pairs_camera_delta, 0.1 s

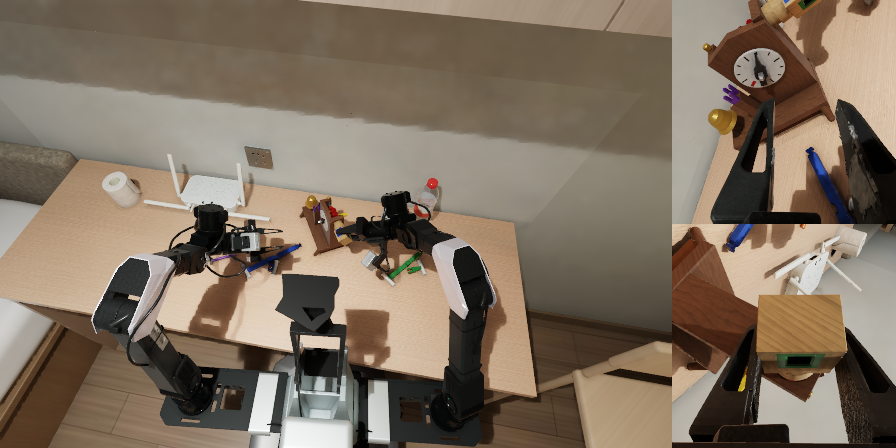R 21 30 975, -88 10 47, -47 -36 -81, 38. L -151 40 914, 89 -6 45, 7 100 -2, 35. Camera 989, 2 -56 -83

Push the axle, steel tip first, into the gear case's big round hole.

R: position x=-6 y=-5 z=+3 rotation rx=+0.4 ry=-1.0 rz=-0.2 grip=-38 | L: position x=+0 y=+0 z=+0 rotation rx=+0.1 ry=+0.0 rz=+0.0 grip=-1
